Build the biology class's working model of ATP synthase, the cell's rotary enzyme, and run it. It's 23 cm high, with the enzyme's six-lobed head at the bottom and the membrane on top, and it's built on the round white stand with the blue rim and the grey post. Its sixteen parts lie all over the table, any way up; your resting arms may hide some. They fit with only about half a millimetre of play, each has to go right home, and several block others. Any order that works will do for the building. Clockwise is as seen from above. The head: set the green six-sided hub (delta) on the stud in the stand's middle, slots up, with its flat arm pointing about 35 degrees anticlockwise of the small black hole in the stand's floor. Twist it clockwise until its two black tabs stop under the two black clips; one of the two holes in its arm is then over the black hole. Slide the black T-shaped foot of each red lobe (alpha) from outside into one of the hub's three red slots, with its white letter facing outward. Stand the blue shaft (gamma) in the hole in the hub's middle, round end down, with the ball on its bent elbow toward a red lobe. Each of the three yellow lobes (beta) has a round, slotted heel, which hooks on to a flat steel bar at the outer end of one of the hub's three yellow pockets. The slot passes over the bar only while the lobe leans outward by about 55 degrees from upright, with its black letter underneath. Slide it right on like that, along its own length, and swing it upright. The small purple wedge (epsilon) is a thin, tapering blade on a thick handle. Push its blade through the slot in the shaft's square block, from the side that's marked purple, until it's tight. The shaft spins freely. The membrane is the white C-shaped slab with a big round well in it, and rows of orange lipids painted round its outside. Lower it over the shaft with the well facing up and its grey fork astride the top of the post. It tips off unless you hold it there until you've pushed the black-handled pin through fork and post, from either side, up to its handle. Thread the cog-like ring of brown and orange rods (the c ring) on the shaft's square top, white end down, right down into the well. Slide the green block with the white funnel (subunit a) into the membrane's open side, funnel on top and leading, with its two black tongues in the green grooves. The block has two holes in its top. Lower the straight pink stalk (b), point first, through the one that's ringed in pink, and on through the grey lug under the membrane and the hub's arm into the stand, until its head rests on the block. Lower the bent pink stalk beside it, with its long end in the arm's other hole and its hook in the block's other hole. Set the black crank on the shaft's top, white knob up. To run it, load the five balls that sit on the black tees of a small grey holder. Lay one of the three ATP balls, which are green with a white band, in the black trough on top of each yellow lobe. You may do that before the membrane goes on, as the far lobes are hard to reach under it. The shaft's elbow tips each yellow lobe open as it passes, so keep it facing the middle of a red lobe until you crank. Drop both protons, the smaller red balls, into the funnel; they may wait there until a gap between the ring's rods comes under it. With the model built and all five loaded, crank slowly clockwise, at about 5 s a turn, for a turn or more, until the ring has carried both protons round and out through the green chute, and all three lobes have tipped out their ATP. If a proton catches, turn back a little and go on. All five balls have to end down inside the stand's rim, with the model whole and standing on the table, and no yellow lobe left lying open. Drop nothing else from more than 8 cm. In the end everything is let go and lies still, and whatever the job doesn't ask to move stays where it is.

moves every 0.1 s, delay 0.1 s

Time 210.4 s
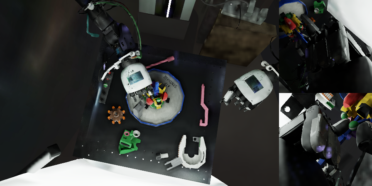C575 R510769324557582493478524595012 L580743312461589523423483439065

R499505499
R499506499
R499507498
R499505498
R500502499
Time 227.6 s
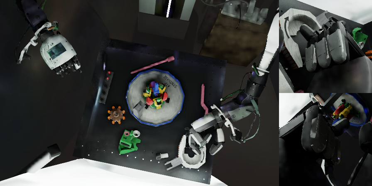C575 R447744340545589507454517587018 L559781270505573432400502495030

L499510502
L499509501
L499509501501501501500
L499508501
L499507501
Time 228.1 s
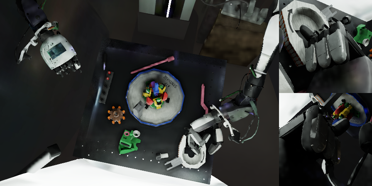C575 R447744340545589507454517587018 L559786271504573432400502496030

L499507501
L500505501
L500504501
L500503500
L500502500500500500486
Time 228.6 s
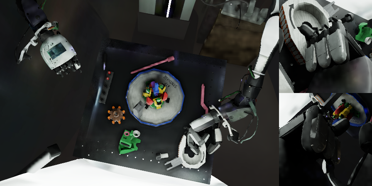C575 R447744340545589507454517587018 L559789271504574433400501496030

L500501500500500500486
L500500500500500500490
hold
hold
hold
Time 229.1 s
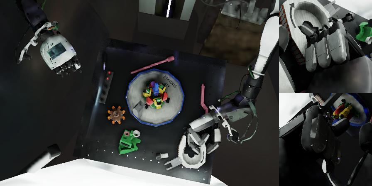C575 R447744340545589507454517587018 L559789271504574433400502496018

hold
L500499500500500500483
L500499500500500500483
L500499499500500501487
L501499499500500500487
L500499500500500500487
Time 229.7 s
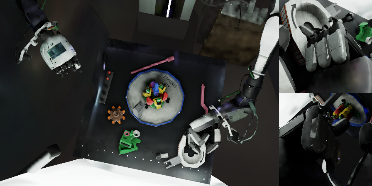C575 R447744340545589507454517587018 L559789271504574433400501496016

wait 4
L500490500
L500480500
L501473499
L502467497
L504476496
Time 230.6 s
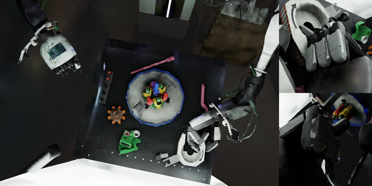C575 R447744340545589507454517587018 L558784272504575434400502497016

L505486496
L503495498
L501497499
L500497499
L501497499
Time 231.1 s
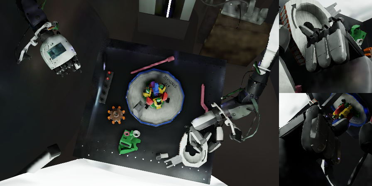C575 R447744340545589507454517587018 L559780272504574433400502496016

L501498499
hold
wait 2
L497493500
L494485501500499501490
L484475509503495502490
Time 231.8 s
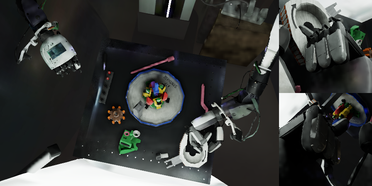C575 R447744340545589507454517587018 L558778271504574433400502496016

L476469517507491503490
L473470528506487497490
L476474533503484491490
L479465537498483492490
L479451538494484496490
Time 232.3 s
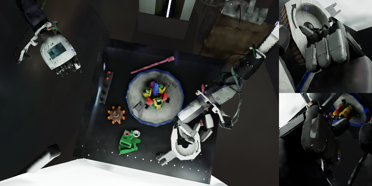C575 R447744340545589507454517587018 L548765282525578442405509472016

L481442537491486501490
L483440536489487504490
L492439535487487506490
L499439536486486507490
R509496491496497501540 L498448542486488507490
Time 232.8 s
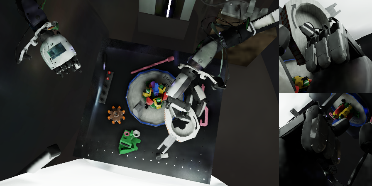C575 R447744340545589507454517587018 L543737299534570437414495449016

R518491482493494502540 L493456548487490507490
R535486468489489503540 L477485553493498502490
R547482458486485505540 L464508553497505498490
R558484454487483507540 L458531545504511495490
R564486455488482508534 L460543536508513494490
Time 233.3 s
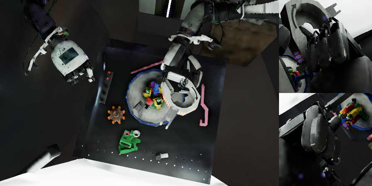C575 R458739329538593498441526576065 L537730317536564432418486444016

R568492458489482509523 L470537525507510495490
R571496460490482509515 L479528518505507496490
R573504466492482510510 L485521513503505497490
R574509470494482510507 L487518511503504498490
R564512479496485508505 L490515509502504499490
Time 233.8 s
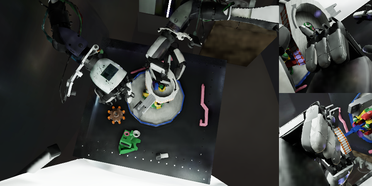C575 R488737309523597489418525551089 L526746328532569435411498454016

R553512486497488506505 L491512508502503499490
R532508493499493503500 L495506505
R514505497 L497502502
R502502498
R498501499
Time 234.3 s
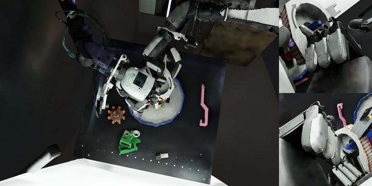C575 R502740306519598489411522540089 L525749330531571436410500457016

hold
hold
hold
hold
hold
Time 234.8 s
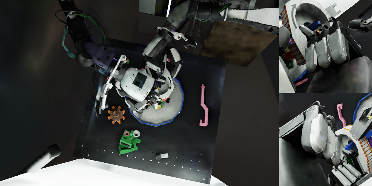C575 R501740306519598488411522540089 L524749330531570436410500457016

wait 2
L500502501499500499490
L499503502497499499490
L499506502
L499509502
L499506501
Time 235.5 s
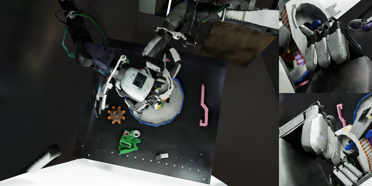C575 R501740306519598488411522540089 L524750330532568434410499456016

L500506500
L500507500
L500505500
L500506500
L500507500
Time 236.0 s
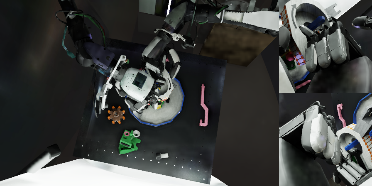C575 R501740306519598488411522540089 L524752330532568434410499456016

L500505500
L500506500
L500507500
L500505500
L500506500
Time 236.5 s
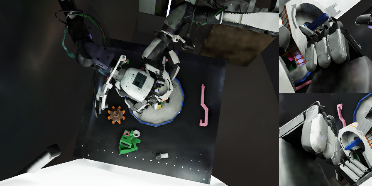C575 R501740306519598488411522540089 L524755330532568434410499456016

L500507500
L500505500
L500503501
hold
hold
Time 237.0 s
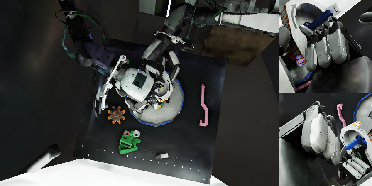C575 R501740306519598488411522540089 L524757330532568434410500456016

hold
L499498500502500498490
L497496499504499496490
L497497499503499498490
L498499499
hold
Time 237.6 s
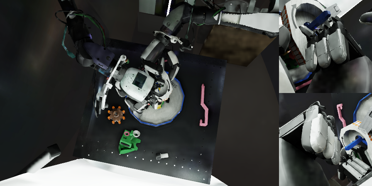C575 R501740306519598488411522540089 L524756330535568436411504455016

hold
R487502500499505503460
R474504500497510505460
R456515501495515510460
R446526504496518514464
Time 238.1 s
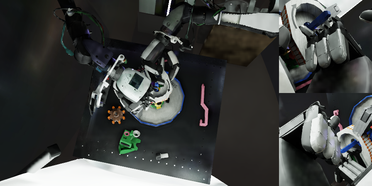C575 R495742305513598485414519548060 L524756330535568436411504455016

R439534507497519517475
R438534509496518518488
R437531512493516519500
R436529515492515521500
R435523520489513523500
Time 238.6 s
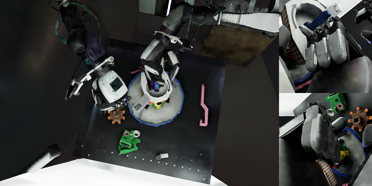C575 R468756308480595478429501570030 L524756330535568436411504455016

R434517523486510526500
R446509530483503526500
R457503534481496526500
R486500539482482522500
R508504544486475516500
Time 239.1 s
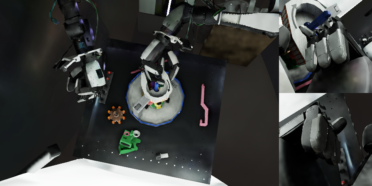C575 R445762321444568452431495573030 L524756330535568436411504455016

R527510548493469509500
R535518552499469502500
R536524554505471498500
R534528554509474495500
R528531554511477494500
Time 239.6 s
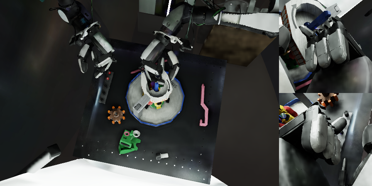C575 R460771345472565429405494532030 L524756330535568436411504455016

R524534553512479493500
R517534543511485493500
R511530532509490495500
R506519517505496497500
R504509507502498498500
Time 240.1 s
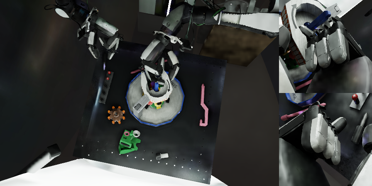C575 R467783363494577436400499509030 L524756330535568436411504455016

R502503501
hold
hold
hold
hold
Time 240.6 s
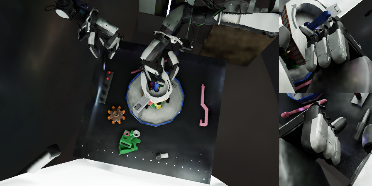C575 R467784362495577436400500508030 L524756330535569436411504455016

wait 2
R500506500
R500511499500499501500
R500511500
R500510500
R500510500500499500500
R500510499499498500500
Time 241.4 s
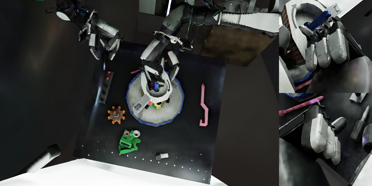C575 R467787362495577436400500507030 L524756330535569436411504455016

R500507500
R500507500
R500507500
R500506500
R500505500
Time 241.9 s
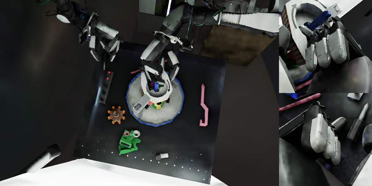C575 R467791362496576435400500506030 L524756330535569436411504455016

R500504500500499501486
R500503500500499501486
R500502500500500500475
R499501500500500500482
R499500500500500500490
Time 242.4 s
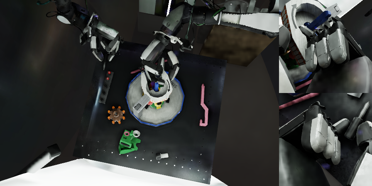C575 R467792362497576435400500505013 L524756330535569436411504455016

R499500500500500500490
R499500500500500500490
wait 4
R500490500
R500480500
R500472499
R499470498
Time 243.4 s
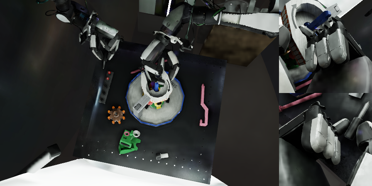C575 R467789363497577437400500505013 L524756330535569436411504455016

R498479497
R498489498
R499496499
hold
hold
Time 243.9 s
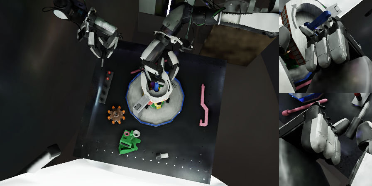C575 R467783362497577436400500505013 L524756330535569436411504455016

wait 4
R503496493498496504490
R506493486496492507490
R509486476493487512490
R510482469490484516490
R509478464487484517490
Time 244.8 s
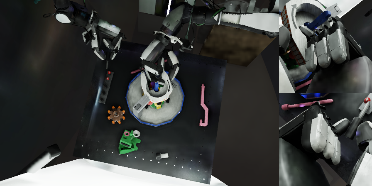C575 R471781358498574433401489491013 L524756330535569436411504455016

R508478463487484517490
R509478463488484516490
R510477462487483516490
R513476460486482517490
R516476459486480517490
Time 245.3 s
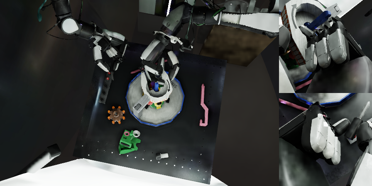C575 R475773343499563422415459468013 L524756330535569436411504455016

R522473455485476519490
R525472452485474521490
R528472451485473522490
R530473453486473522490
R525481465491480516490
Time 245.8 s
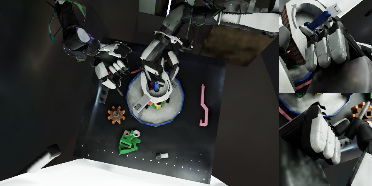C575 R481760321513543411457421455013 L524756330535569436411504455016

R521487477495487509490
R514494489498493504490
R506499496499497502490
R502500499
hold
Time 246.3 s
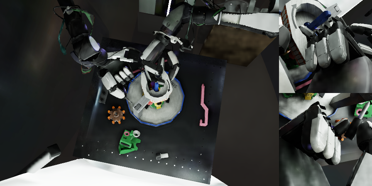C575 R487757315521540411469416455013 L524756330535569436411504455016

hold
R503500498
R505500497499501500490
R506499497
R504499498
R503500500
hold
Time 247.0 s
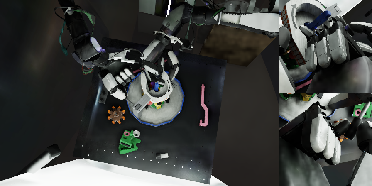C575 R487757314519540410469416456013 L524756330535569436411504455016

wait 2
R503500499
R504500497
R506500496
R506500495
R505500495
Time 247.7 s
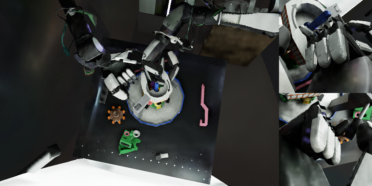C575 R489757314520540410469416456013 L524756330535569436411504455016

R506500495
R506500496
R507501496
R507501496
R507501496
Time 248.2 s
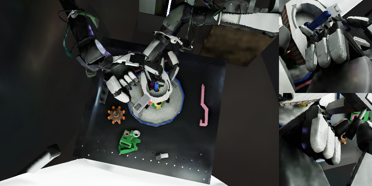C575 R491757311519539410469416456013 L524756330535569436411504455016

R506500496
R506500496
R506501496
R507501496
R500500500
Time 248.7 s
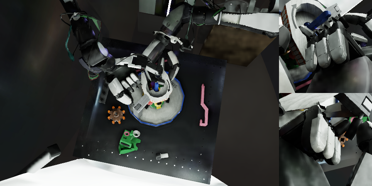C575 R493757309519540410469416456013 L524756330535569436411504455016

R500500500
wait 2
R501500499501500501490
R502499499
R503500498
R503500498500500499490
R504501498499500498490
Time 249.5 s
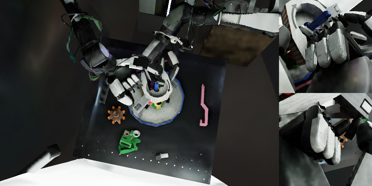C575 R493757309519540411470416456013 L524756330535569436411504455016

R504501498
R504499497
R505498496500500500490
R505498497
R505499498
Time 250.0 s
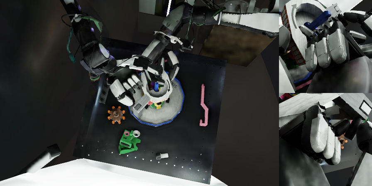C575 R494757309519540410469416456013 L524756330535569436411504455016

R504500499
R503500499
R503500499
R503500499
R503500499
R503500499
R502500499500500500516 L500500500500500500514
R501500500500500500516 L500500500499500500514
R501500500500500500513 L500500500499500500511
R500500500500500500508 L500501501500500500507
